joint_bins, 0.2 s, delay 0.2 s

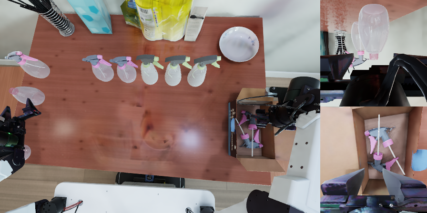R joints -25 126 119 -84 12 -18, 374 -497 125, -10 -16 -98, 7 98 -17, 39. L joints 22 97 31 51 0 -1, 400 477 118, 88 40 -27, -41 91 0, 87. Camera 310 -146 713, 18 7 -98, 6 -100 -6

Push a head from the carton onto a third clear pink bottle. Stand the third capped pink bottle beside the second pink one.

128 129 111 147 128 128 110 128 152 140 141 128 128 255
